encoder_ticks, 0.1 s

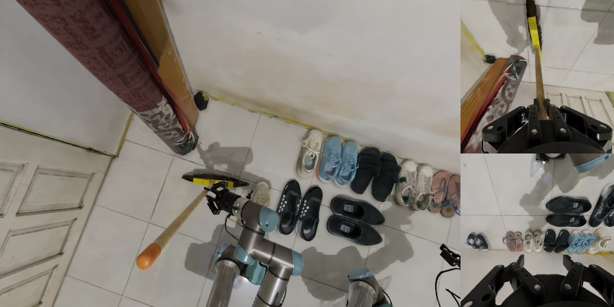R joints 45 -127 111 -96 -70 -42, 373 -360 423, 49 -1 -87, -1 100 -2, 88. L joints 86 -123 115 -82 -37 -99, 274 630 420, 5 79 -61, -99 -4 -12, 22. Camera 303 536 1481, 14 5 -99, 32 -95 0
2556,598,3312,960,1249,1570,88,3029,643,3355,1117,1622,927,22

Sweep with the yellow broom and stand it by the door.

2556,598,3312,960,1249,1570,88,3029,639,3357,1122,1620,927,0
